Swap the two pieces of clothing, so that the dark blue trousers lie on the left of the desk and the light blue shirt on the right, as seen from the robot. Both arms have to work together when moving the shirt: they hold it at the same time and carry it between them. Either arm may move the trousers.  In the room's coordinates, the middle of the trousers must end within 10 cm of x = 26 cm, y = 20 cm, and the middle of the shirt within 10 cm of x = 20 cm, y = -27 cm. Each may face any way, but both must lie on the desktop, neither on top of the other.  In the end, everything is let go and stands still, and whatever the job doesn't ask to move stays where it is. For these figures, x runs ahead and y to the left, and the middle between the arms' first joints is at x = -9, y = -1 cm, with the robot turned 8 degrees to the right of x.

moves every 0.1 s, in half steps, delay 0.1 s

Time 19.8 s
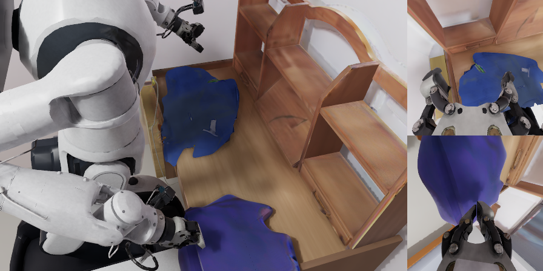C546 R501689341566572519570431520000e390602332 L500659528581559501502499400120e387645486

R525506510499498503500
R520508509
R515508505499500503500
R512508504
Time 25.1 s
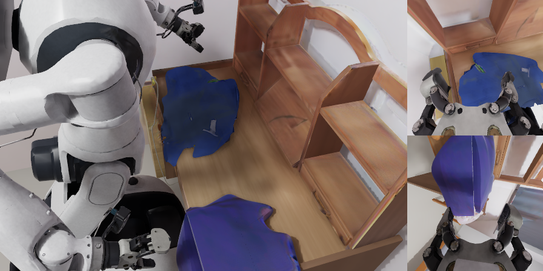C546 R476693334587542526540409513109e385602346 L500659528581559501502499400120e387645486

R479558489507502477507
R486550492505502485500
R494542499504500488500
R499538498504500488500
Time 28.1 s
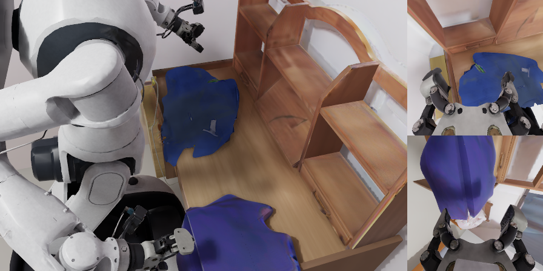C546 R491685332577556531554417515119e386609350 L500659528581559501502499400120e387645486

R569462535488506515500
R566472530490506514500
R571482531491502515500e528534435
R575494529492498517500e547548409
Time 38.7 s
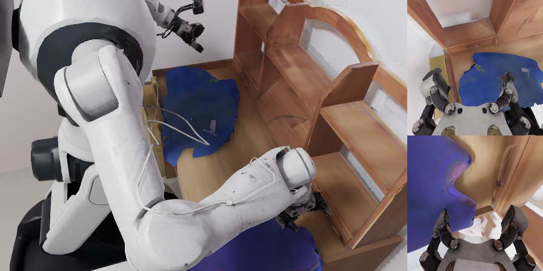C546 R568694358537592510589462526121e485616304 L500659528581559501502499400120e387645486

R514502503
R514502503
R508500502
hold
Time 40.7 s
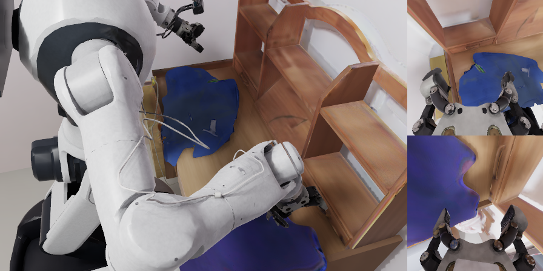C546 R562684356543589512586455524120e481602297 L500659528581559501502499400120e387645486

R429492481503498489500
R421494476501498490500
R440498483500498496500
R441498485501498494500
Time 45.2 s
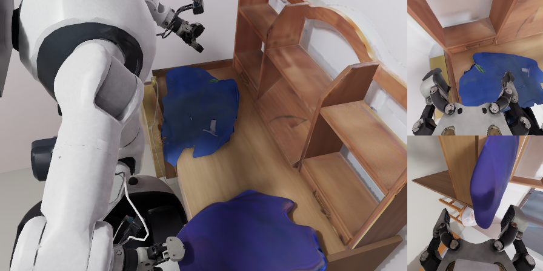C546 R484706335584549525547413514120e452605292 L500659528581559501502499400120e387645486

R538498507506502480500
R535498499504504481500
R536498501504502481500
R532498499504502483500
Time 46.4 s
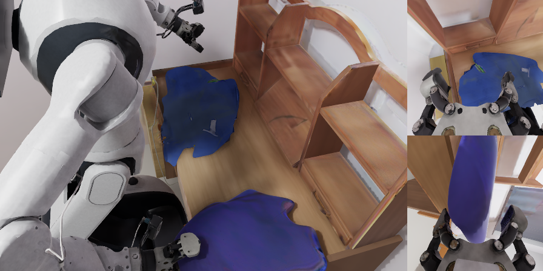C546 R498705339593524528523403506120e423615303 L500659528581559501502499400120e387645486

R511498498501502494500
R508500497
R504500500
hold
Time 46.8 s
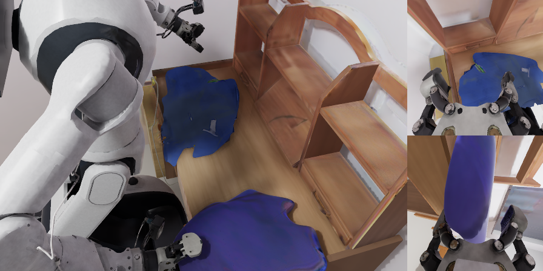C546 R499705339594521528520402506120e419617306 L500659528581559501502499400120e387645486

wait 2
R500500500500500500460
R500500500500500500460
R500500500500500500460
R500500500500500500460
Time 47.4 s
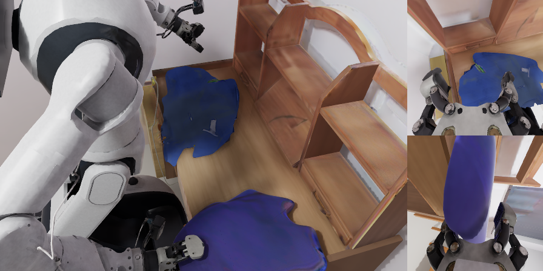C546 R500705339594521528520402506082e419617306 L500659528581559501502499400120e387645486

R500500500500500500460
R500498500500500500460
R500498500500500500460
R500498500500500500460
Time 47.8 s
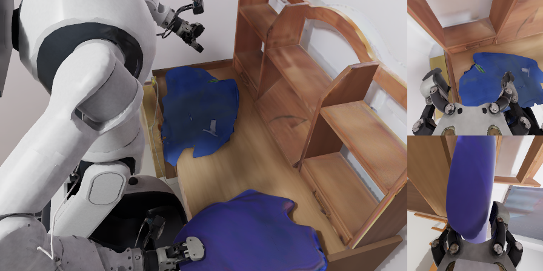C546 R499705339594521528520402506064e419617306 L500659528581559501502499400120e387645486

R497472499
R494444499
R497422499501500497460e468440494
R499416503501500494460e461438501
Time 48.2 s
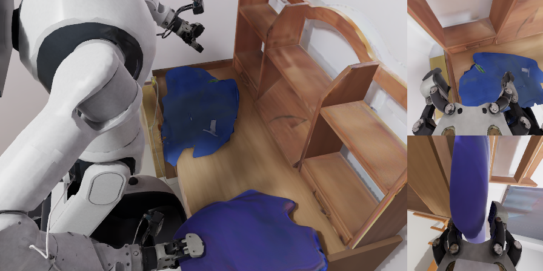C546 R499698339594521528520402506058e418611304 L500659528581559501502499400120e387645486

R509402506504502491460
R516394511503500489460
R521388515504500488490e464438513
R521388515504500488490e455442523
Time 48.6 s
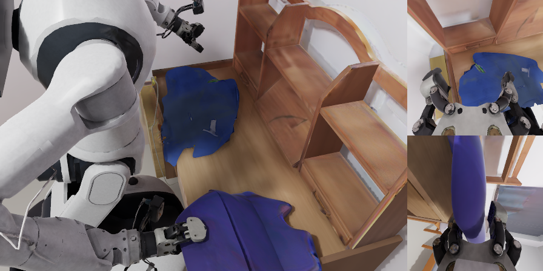C546 R502679341595515528514401504056e413599304 L500659528581559501502499400120e387645486

R521396511504502488490
R518408510503500489460
R509446506500500493460e477476519
R503480501501500497460e478494518
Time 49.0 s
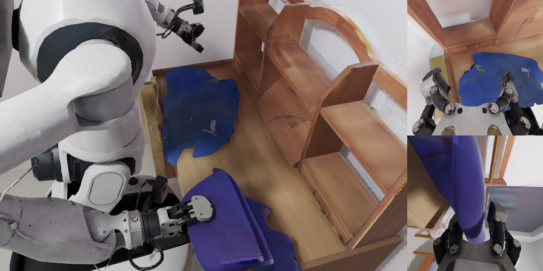C546 R505661344595508529508400502053e407590307 L500659528581559501502499400120e387645486

R502496496
R504494500
R503494501
R503494501
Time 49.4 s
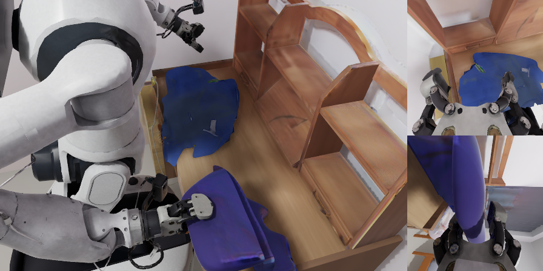C546 R505660343596508528508400502053e405589309 L500659528581559501502499400120e387645486

R503496501
hold
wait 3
R523498518
R547498537500498500490
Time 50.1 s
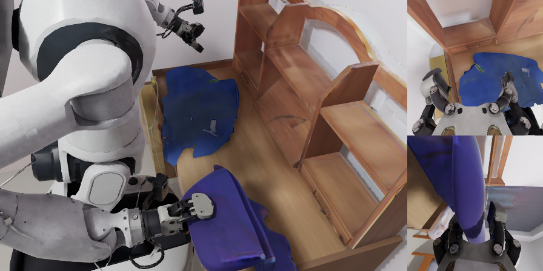C546 R506660344596508528507400502053e405590309 L500659528581559501502499400120e387645486

R548496539e485550521
R549496540501496497490e482558528
R557496538501498497490
R549494538
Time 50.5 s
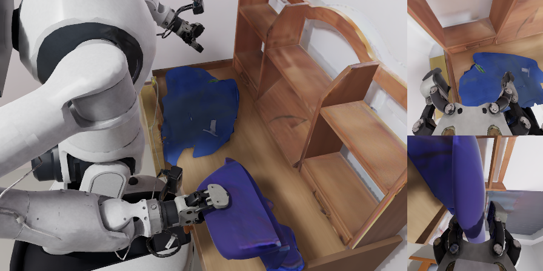C546 R516660351595508530508400503053e404599312 L500659528581559501502499400120e387645486

R549496540502496499490
R554500544
R547496541502496499490e519552504
R546498544e525554506
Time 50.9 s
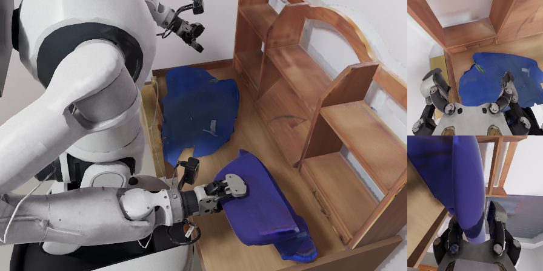C546 R526660359595508531507400502053e408609311 L500659528581559501502499400120e387645486

R550506549500496500490
R542506545
R540510546500494500490
R542516552499494503490
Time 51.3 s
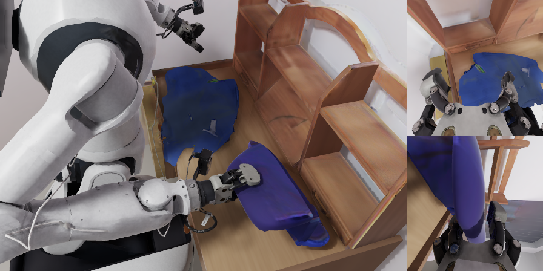C546 R534661367594508534508400503053e413620312 L500659528581559501502499400120e387645486

R537512548
R537514548500494500490
R542524552499494503490e556546503
R535520544499494503490e552536500
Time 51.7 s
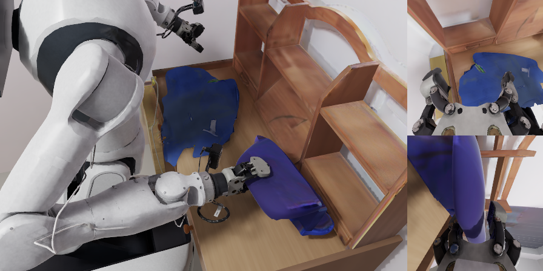C546 R542665376593510536509400503053e421629314 L500659528581559501502499400120e387645486

R532524544498494504490
R536536546497496507490
R528528537
R526532534499496503490e542528511
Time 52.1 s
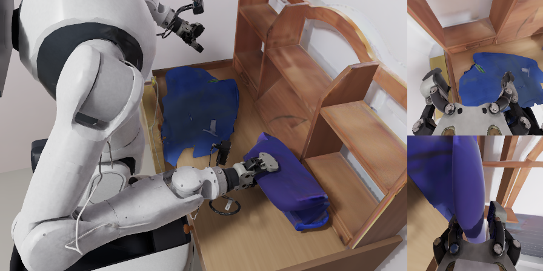C546 R548671385591513539512401505053e430637316 L500659528581559501502499400120e387645486

R528548537498496504490e550528512
R520534525
R512536519498498504490
R509550518497498507490
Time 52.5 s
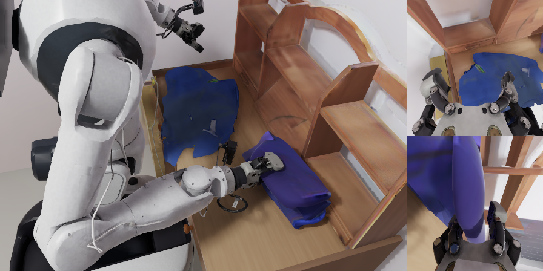C546 R553677390590514540513401506053e437642318 L500659528581559501502499400120e387645486

R506550517497496507490
R502538511e523506500
R500520504498500501514e517500494
R498514504498500501512
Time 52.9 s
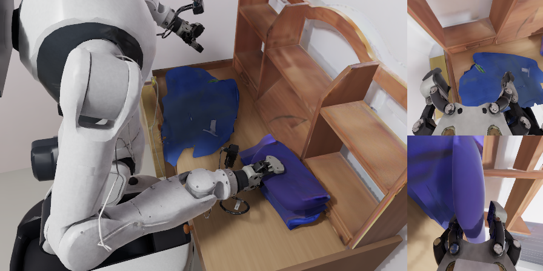C546 R555683392590516541515401506054e440644320 L500659528581559501502499400120e387645486

R497510502499498503510
R496510500
R497508499
R497508499
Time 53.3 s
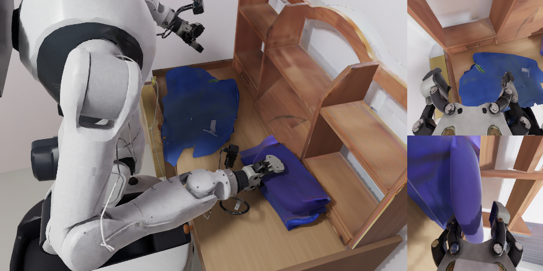C546 R555684392590516541515401506064e441644320 L500659528581559501502499400120e387645486

R497506499
R471500487
R445494476
R436492474
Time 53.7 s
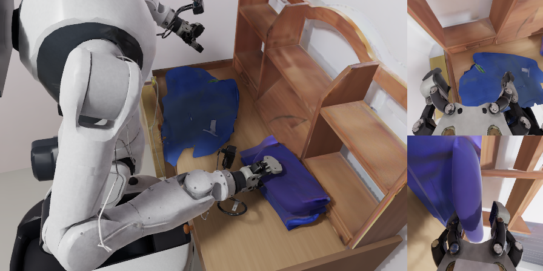C546 R551683391589517541515401507064e439642318 L500659528581559501502499400120e387645486

R441484478499500506505
R449478482499500510505e484450456
R458478486501498509500e492452458
R465470496501496516518
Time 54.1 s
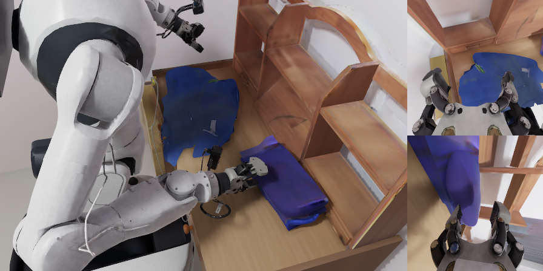C546 R541680387589520541519402506068e434633311 L500659528581559501502499400120e387645486

R469458500501496525517
R481454507501496521514
R489468505501496513505
R495486503501498506500
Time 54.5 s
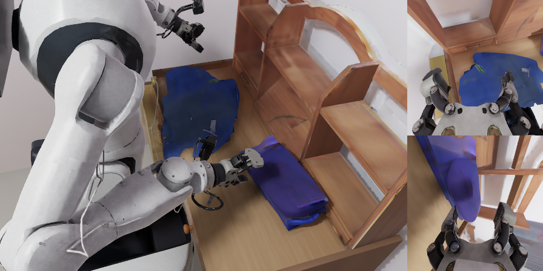C546 R536673387584532543533406506087e433625304 L500659528581559501502499400120e387645486

R498496501
hold
hold
R491500508502496515505
R485502517508492528505
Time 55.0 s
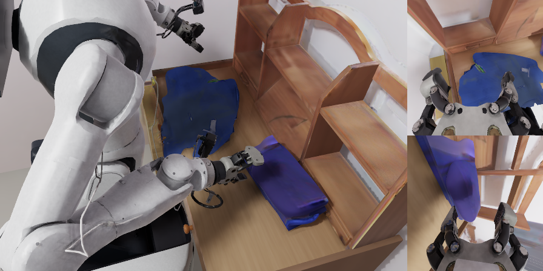C546 R535673387582536544537407506089e434624303 L500659528581559501502499400120e387645487

R486492523510490531508 L499508494508514502500
R487496520510490531506 L499516487515526502500
R488492522509490530508 L496524486518532506500
R488492519509492530506 L495526484518532506500
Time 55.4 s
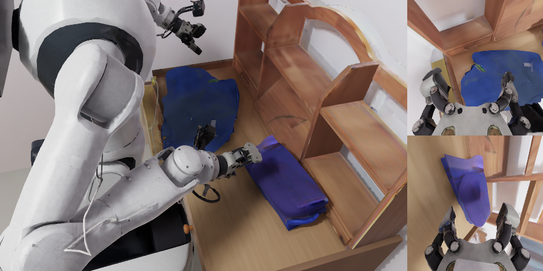C546 R531673391568551553558419503099e437622301 L500661526580560496490506401120e385644490

R491490520511492529508 L495524484518532506500
R491492520509490530506 L496524482518532506500e476468560
R491494520509490530508 L497524483519532504500e473460571
R493492519509492530505 L492528484519532507500
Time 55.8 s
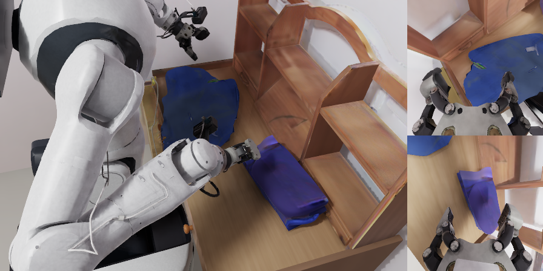C546 R527673396551561561576435503108e441623301 L500664523577563486468519407120e383640498

R491496520509492530508 L494528483519532507500
R493494523508492528505 L497524483519532507500e493462561
R488502541503496527506 L498522482518534506500e492454571
R486504556496500524500e571532519 L492526484520534506500
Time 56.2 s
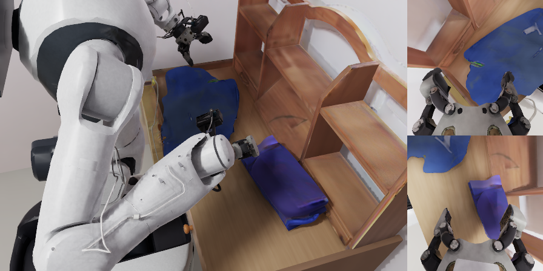C546 R524673401532567566588453504117e448628303 L500669520570568478447529420120e381634509

R481504571493502519500e573544534 L493524485516528507500
R483506572489502512500 L496516486512524504500e502458553
R480504578489502509500 L498514489511522503500e503446562
R481504580489504509500 L494520490513522506500
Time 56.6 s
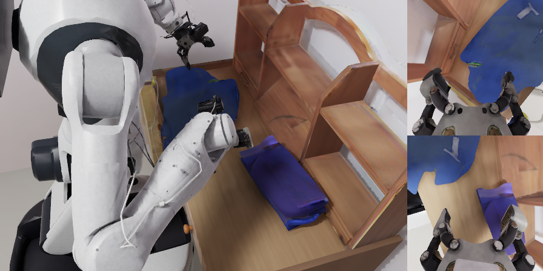C546 R520676413525576560594466505119e460637311 L499672517564572473432536436120e382627519

R481504580489504509500 L494520490512520504500
R479504579487504510500 L498514489511520503500e514454548
R486502556493502507500 L497510492507514503500e511446552
R483504556496502505500e538516549 L494514494509516504500
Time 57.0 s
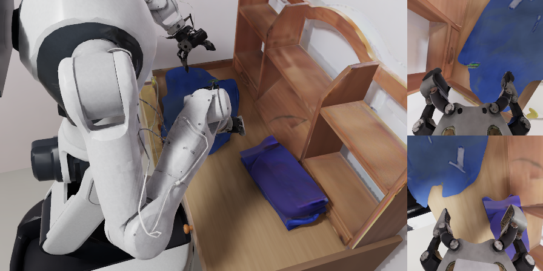C546 R516678426521583551596473504119e467649328 L499675515559575470424539448120e383620528

R479514558490506504500e540514557 L494518490510518505500
R473514571489506505500 L496516490512520504500e526448545
R481508552495504503500 L499508494508514502500e523440545
R479510549496504500500e522506543 L493514497509514504500
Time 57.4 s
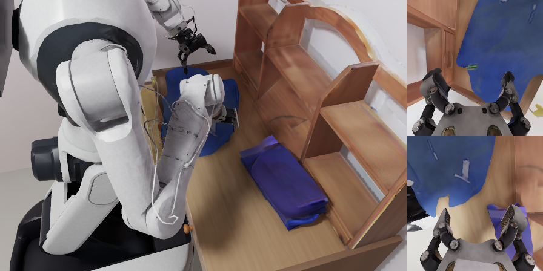C546 R511680437520587545597477501119e473653340 L498677513554579469418541461120e387611535

R473518552492508498500e522506547 L492518491509518504500
R465520564493506497500 L496516490512520504500e536454534
R474512545496504498500 L499510494508514502500e532450532
R474516542496504498500e566478530 L498514497507512503500
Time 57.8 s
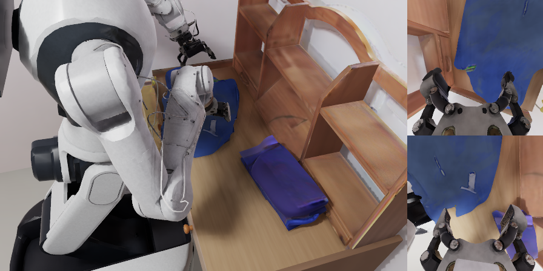C546 R506684447523588541597476497119e478653350 L498680512549582469413541473120e392604541

R474520549492508495500 L495522496507512503500
R468526558491508494500 L499524494508514502500
R484512536496502493500e549474545 L501516497506508501500e518488510
R488520526497500495500 L501522497503504501500e516498507
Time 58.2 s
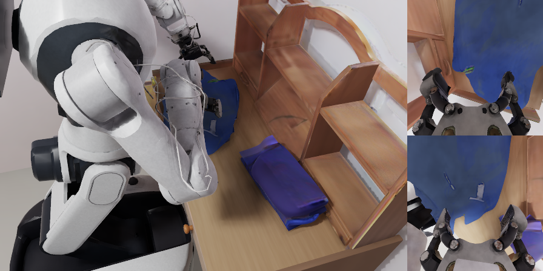C546 R500688456527589536596475492119e491648358 L497683511545584469411541483120e396602543

R488528526496504498500 L498532501
R480530529497504499500 L499536498501502502500
R486520518e508494524 L501522497
R494520509e515490512 L502520499
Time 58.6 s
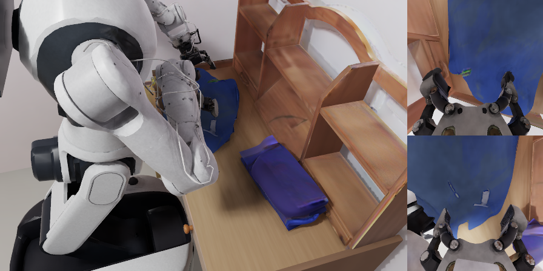C546 R497693461529590534596473490119e491648364 L497689511544585469410541485120e398604543

R503518505498500497500 L500522500e508504502
R501520502 L497524499e509500504
R498516504 L498518501
R499514503 L499516503
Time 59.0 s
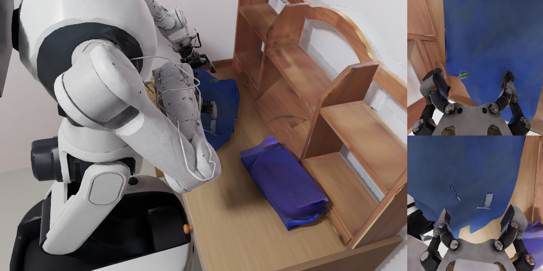C546 R497696462530590533596472490119e493647365 L497693510544585469410541485120e399606543

R499510503e518488506 L502512499
R498510501e522486505 L502510499
R504508500 L502510499
R503512498 L500512500
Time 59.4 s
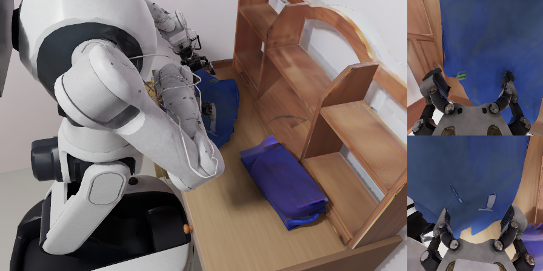C546 R496698463529590533596472490119e495646366 L497695511544585469410541485120e399607542

R502510499 L500510500
R502506499 L500506500e505494504
Re511492503 Le506492506
Re511492503
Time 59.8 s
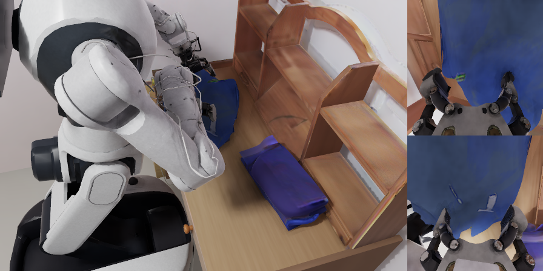C546 R496699463530590533596472490119e495646366 L497696510544584469410541485120e399608542

hold
hold
hold
hold
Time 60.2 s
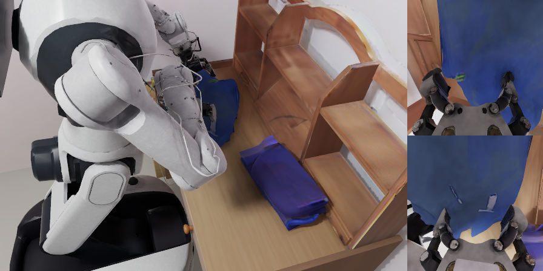C546 R496699463530590533596472490119e496645366 L497697510544585469410541485120e400608543

hold
hold
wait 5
R500502500 L502502499
hold
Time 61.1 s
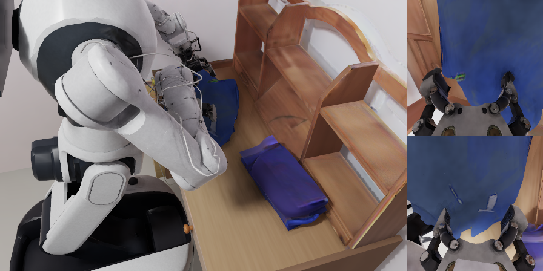C546 R497700463530590533595472490119e496645366 L497697511544585469410541485120e400607543

hold
hold
R503510505 L504510495
R506512506 L507512496
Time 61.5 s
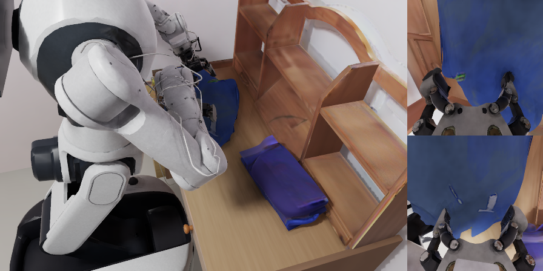C546 R497700463530590533595472490120e496645366 L498697511544585470410541485120e400608542

R510508505 L508508497
R514504503500500496500 L508506497498498501500
R521500503499498494500e522482505 L512504500498496501500
R524500504500496493500e526478505 L512504500499494498500
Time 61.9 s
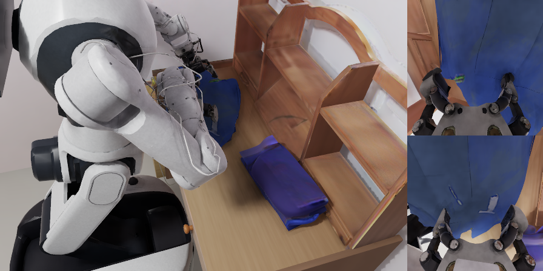C546 R498701464530589533595472490121e497644367 L499698511544585470410541485120e401611541

R536498506500492493500 L512504500499490498500
R542502507500488496500 L511506498498486501500
R552502508499486498500 L512504497498482501500e502510496
R556502507499484498500 L511502495497482499500e502508496
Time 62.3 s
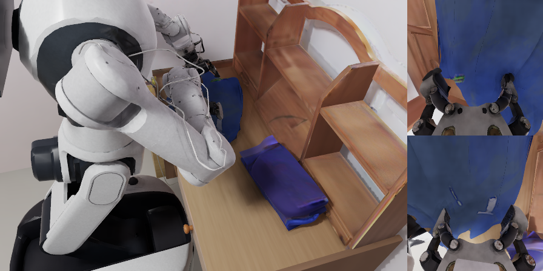C546 R503701466529588536595469498121e501641367 L502699512546585474412541477120e401614540

R558500506499484498500 L510502494499482498500
R555502506499484498500 L507506493498482501500
R556502507499484498500 L507506493498482501500
R556502507499484498500 L508504495497482499500
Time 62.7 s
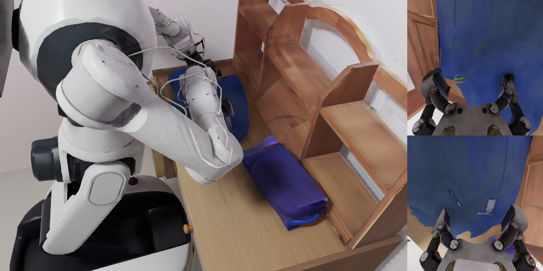C546 R513701468524588540595469511121e505637366 L505699513550585481416542465120e401616539

R558502506500484496500 L506504494497480499500
R558502506500484496500 L504504495498480501500
R554502507499486498500 L507504496498484501500
R554504504497488499500 L512504497498486501500
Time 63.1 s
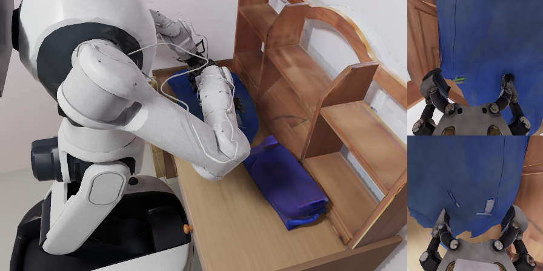C546 R522701471519588544592468523121e509633366 L507699513552584488422542454120e401620536

R547504504497494499500 L520504502498492501500
R540504503 L528504506
R534504505 L531504511
R534506505 L531504511
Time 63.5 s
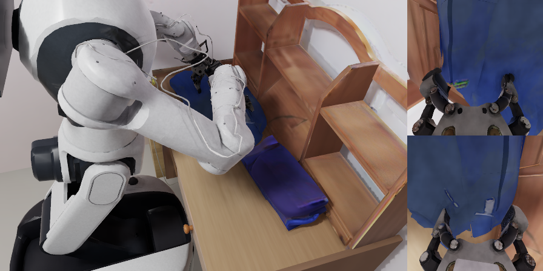C546 R530701473517588544591469528121e511630368 L511699513553584489424541450121e403624535

R534506505499502498500 L531504511
R533506503 L532506510500502500500
R532506502499504498500 L534506509
R529504498497506499500 L532506510500504500500
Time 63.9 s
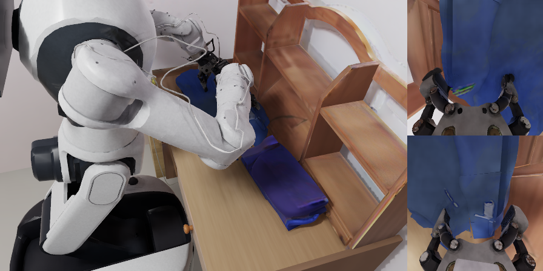C546 R535701475518588545591468527121e511629371 L518699515553584489423542451121e408627534

R527504497497508499500 L531506509501506502500
R524504497497508499500 L531508509501506502500
R522506498499510498500 L531506509501506502500
R522506498499510498500 L528506511501508502500
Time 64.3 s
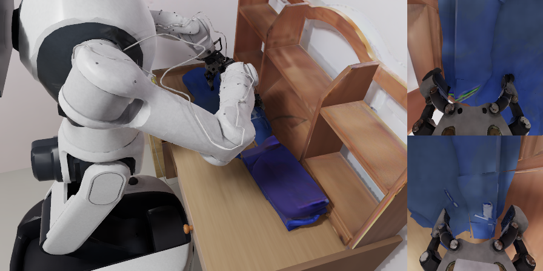C546 R540700475520588543592468522121e511629372 L524699517552584487421542454121e415628533

R515508498497506499500 L520508509e527490509
R510508496 L513508506e521488511
R500508496 L499508503
R493506493 L491506501
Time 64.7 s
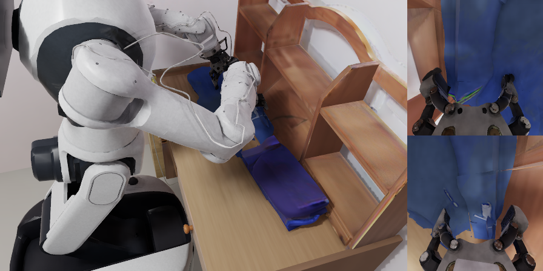C546 R543700475522588543593468519121e511629374 L529699518552584485420542457121e419627534

R474508488 L472506496
R460510485 L456508490
R448514485 L448512488
R448514488 L450514488e469476515
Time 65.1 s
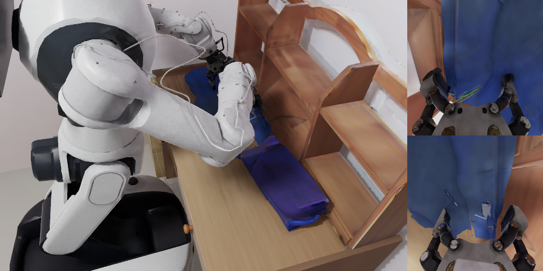C546 R539700474523588542593467518120e511630372 L525699517553584485421543457120e416626535

R459516490 L463514490e481482512
R461516491e486520490 L465516489
R460516489e486520490 L465516489
R458518489 L465518489
